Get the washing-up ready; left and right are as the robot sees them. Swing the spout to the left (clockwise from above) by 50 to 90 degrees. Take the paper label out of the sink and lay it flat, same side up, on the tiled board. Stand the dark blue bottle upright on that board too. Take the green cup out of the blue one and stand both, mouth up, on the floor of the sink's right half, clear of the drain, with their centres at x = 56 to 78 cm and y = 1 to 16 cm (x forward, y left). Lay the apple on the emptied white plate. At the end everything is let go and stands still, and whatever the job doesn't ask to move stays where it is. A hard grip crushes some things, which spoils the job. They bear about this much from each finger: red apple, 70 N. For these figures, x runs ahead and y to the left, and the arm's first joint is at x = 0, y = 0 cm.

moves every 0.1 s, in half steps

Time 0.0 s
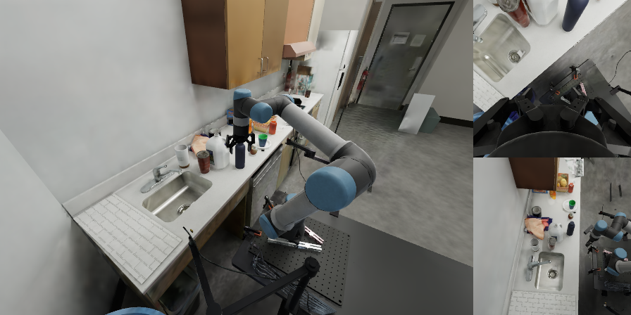C535 R504632447499600500596501529085

R477512509500506500494
R457524521500512500494
R417546539500522500483
R384564552500532500483
R354580564500540498477
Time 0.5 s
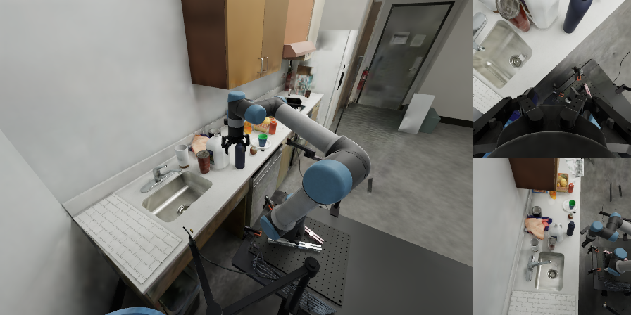C535 R496636451499600500598501521074

R335590573500544498478
R323598577498548498475
R316602580498550498477
R314604580498550498474
R312604580500550498476
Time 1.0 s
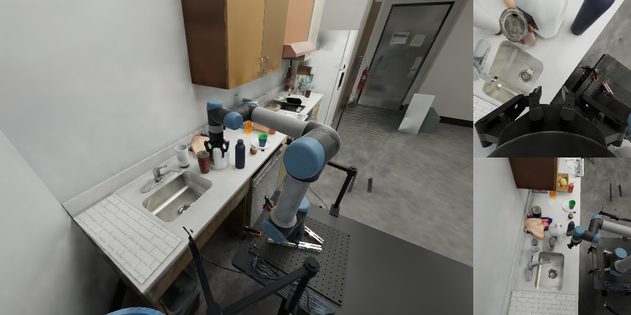C535 R470650463499600500600501497045

R312606580500550498475
R312606580500550500477
R312606580500548500477
R309606579500546500479
R309604565500546498478
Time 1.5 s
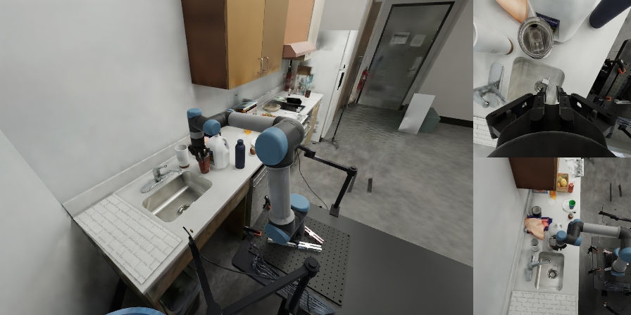C535 R442664475499600500596501472017

R309600550498546498479
R326586510498536498488
R340572473500524498489
R373552434500514500500
R403536405500506500500
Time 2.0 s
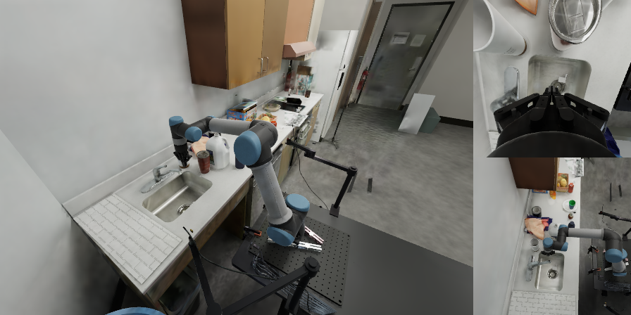C535 R417676476500600500590500456001

R425522388
R438514380
R438510380
R436508380
R426506386
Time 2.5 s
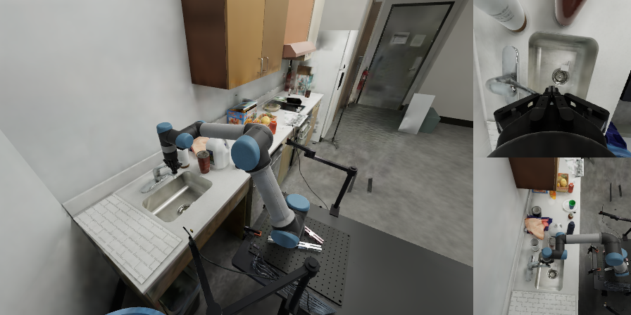C535 R406677460499600500589501455001

R419506391
R410506398
R403506405
R395506417
R388506426
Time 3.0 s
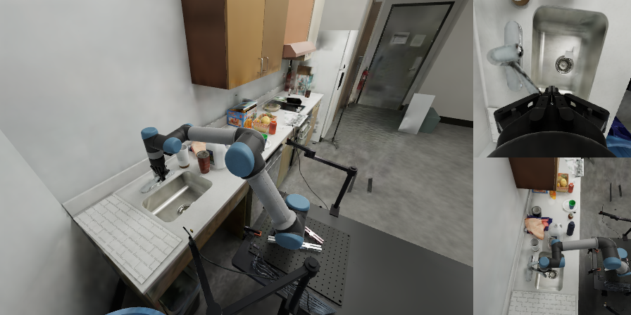C535 R393677446499600500589501455001

R394506439
R401508448
R428508462
R454508474
R473508484
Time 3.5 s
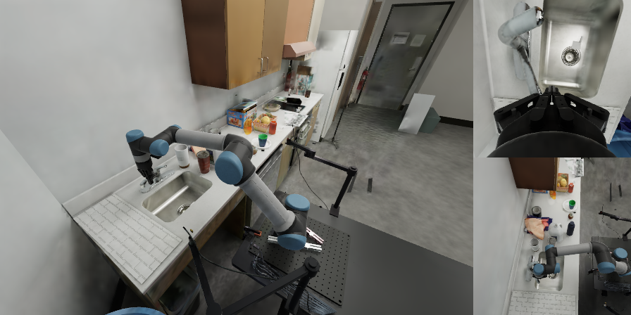C535 R380677439499600500589501455001

R488508490
R495508493
R499508494
R499508494
R501506496
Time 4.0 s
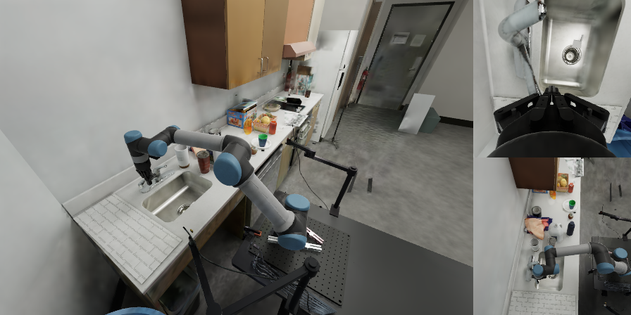C535 R378678438500600500589500455001

R502504498
hold
hold
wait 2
R522502515500502500514
R547506527500502500505
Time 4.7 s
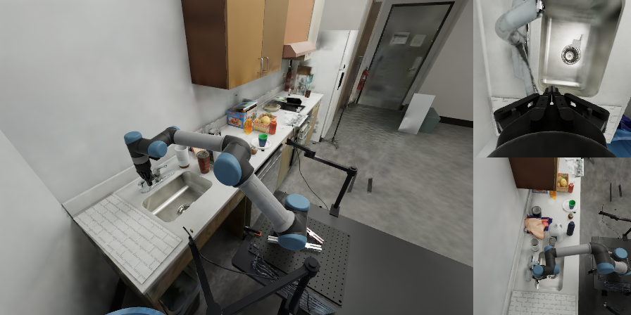C535 R379679438500600500589500455001

R587512552500504500516
R622516573500506500516
R653522589500508502517
R674526600500508502522
R685538604500508502527
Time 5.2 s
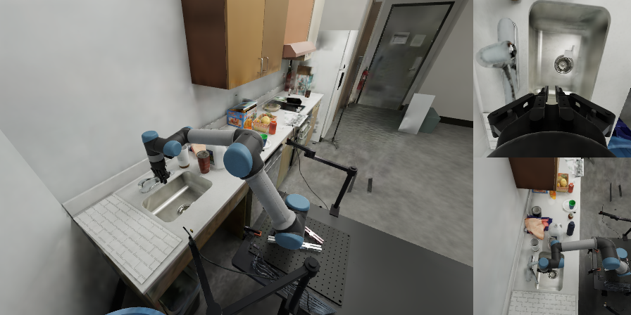C535 R394682447501600500588499453017

R689550603500508502526
R675586591500510502530
R659616576502510502529
R623654551502510502530
R593680529502510502528
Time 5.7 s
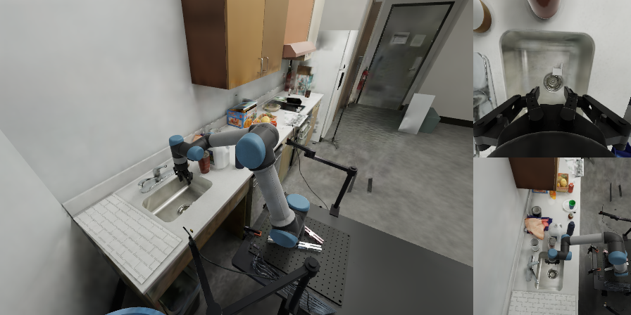C535 R422698460500600500586499448057

R561688515500508500525
R538690509500506500522
R521666505500504500516
R513640504500502500515
R507596505500502500506
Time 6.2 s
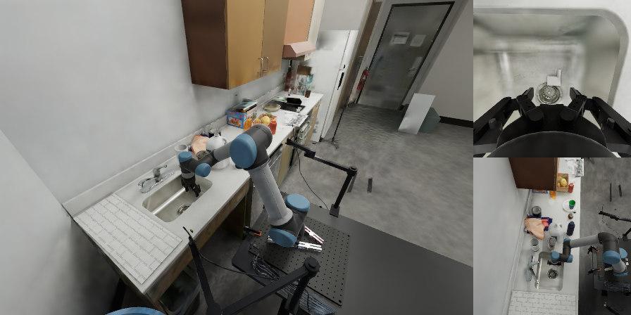C535 R427724461500600500584500446082

R505560505500502500505
R503532506
R501516506
R501508504
R501504504
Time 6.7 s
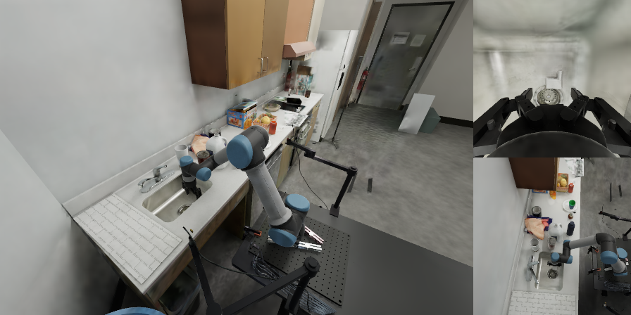C535 R428729461500600500584499446085

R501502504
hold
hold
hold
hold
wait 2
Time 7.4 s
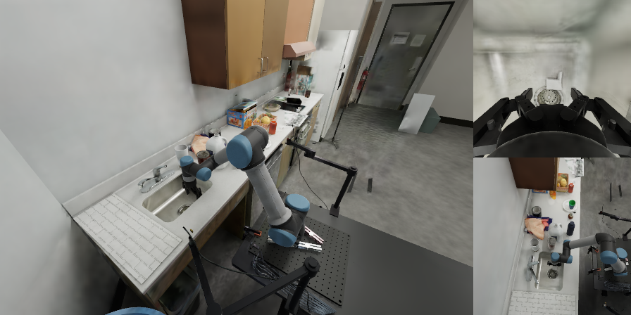C535 R428730462500600500584499445085

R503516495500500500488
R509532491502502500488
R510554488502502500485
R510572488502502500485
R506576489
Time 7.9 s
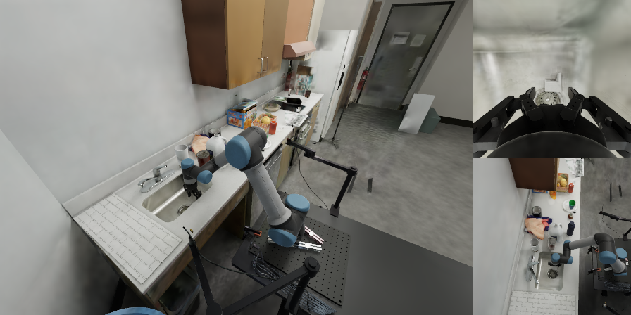C535 R429734461500600500583500445073

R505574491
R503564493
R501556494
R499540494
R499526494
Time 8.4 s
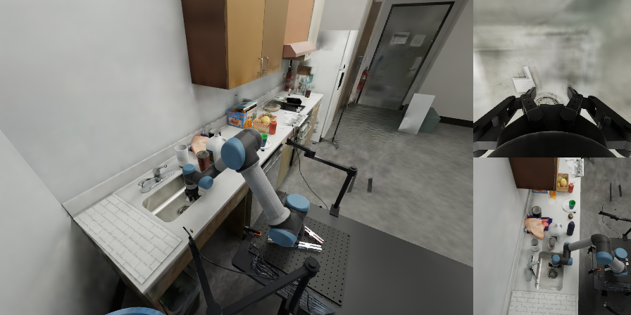C535 R429744461500600500583500444070

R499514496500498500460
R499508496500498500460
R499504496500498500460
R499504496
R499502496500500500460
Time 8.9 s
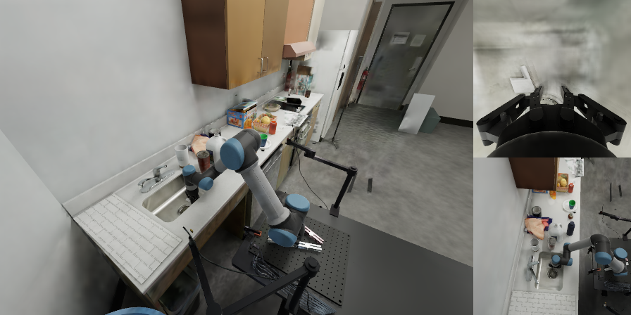C535 R429745461500600500583500445036

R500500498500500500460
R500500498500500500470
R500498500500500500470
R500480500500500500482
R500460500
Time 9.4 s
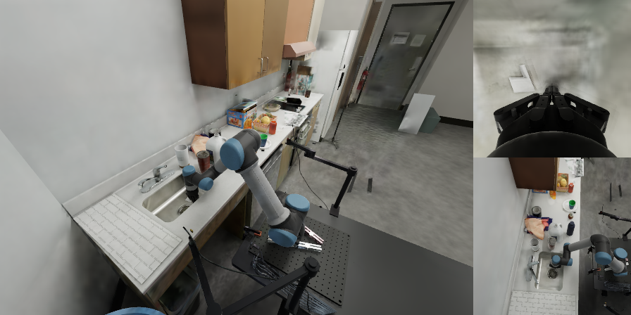C535 R429745460500600500583500445001

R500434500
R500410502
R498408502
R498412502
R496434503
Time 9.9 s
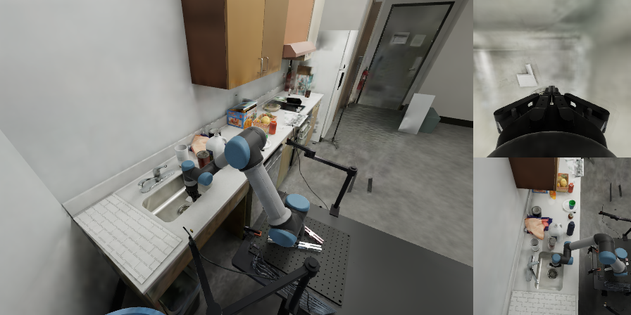C535 R430735460501600500583499445001

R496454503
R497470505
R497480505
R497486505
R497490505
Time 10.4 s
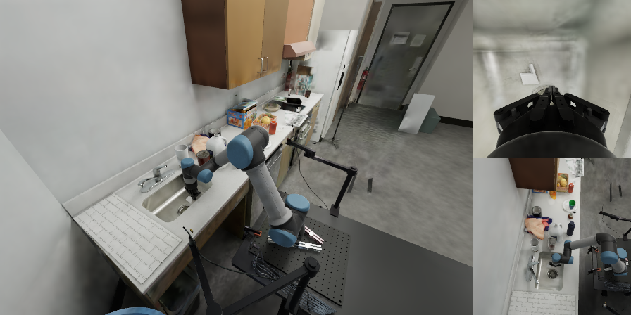C535 R430731460501600500584500445001

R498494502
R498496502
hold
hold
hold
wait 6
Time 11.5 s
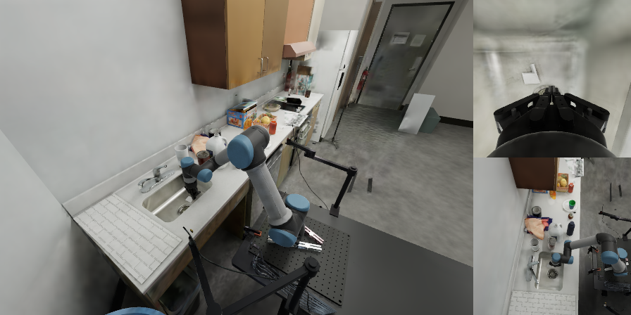C535 R429730460500600501584500445001

R492506511500498500514
R483508521500496500514
R474510530500494500530
R469510537498492500530
R465510539498490500533
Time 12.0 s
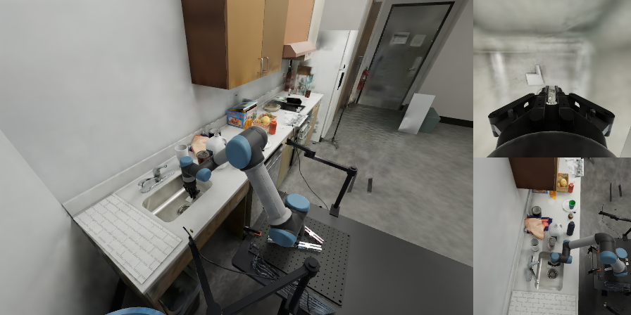C535 R427731463500600501585500447021

R464510542498490500531
R462512542500490500533
R462512542500490500530
R462512542500490498532
R464512542500490498530
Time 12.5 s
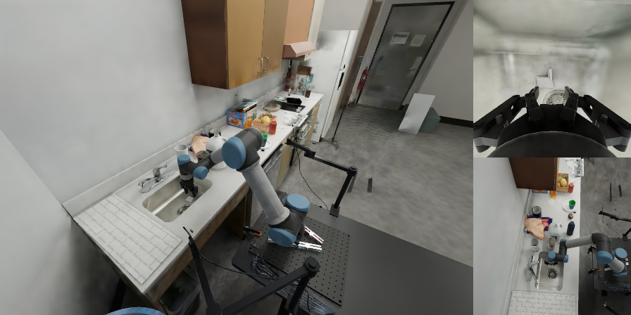C535 R421732469500600500587500451058

R472510532500494498517
R483506521500496500514
R490504512
R495504507
R498504502
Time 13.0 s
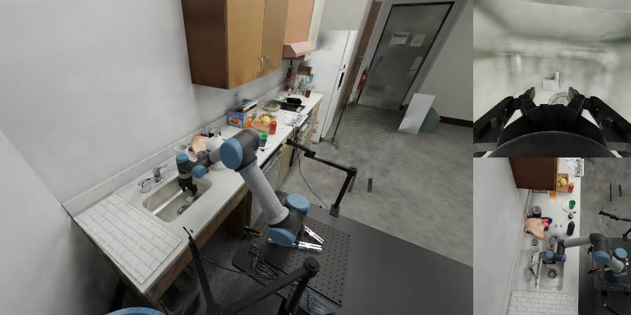C535 R418733473500600500588500453075

hold
hold
hold
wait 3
R498520498507500495495
R497542496513500492495
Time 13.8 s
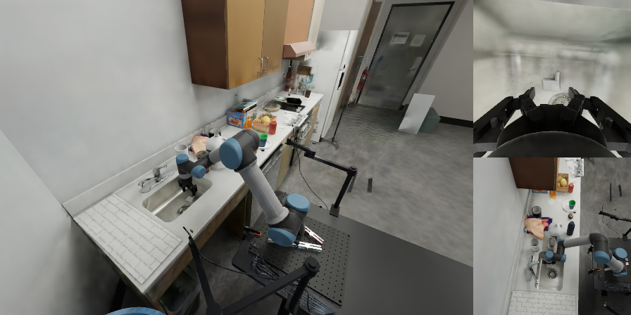C535 R418734473500600501588500453075

R497558496513500492495
R498568498511500494490
R500564498508500497500
R500558498
R501542496
